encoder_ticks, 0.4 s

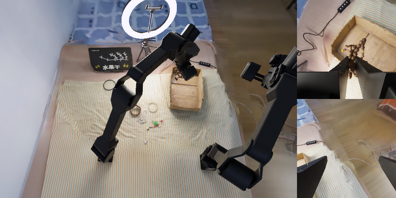R joints -31 66 77 -55 -1 -3, 271 -387 301, 63 -36 -69, -47 -88 3, 86. L joints -38 123 123 -62 0 22, 408 -92 183, 35 -29 -89, -83 -53 -16, 7. Camera -138 40 831, 47 2 -88, 7 -100 2
1701,2794,2924,1422,2042,2019,86,1611,3453,3445,1339,2053,2293,7

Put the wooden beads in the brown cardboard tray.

1701,2794,2924,1422,2042,2019,86,1566,3476,3496,1349,2055,2273,0
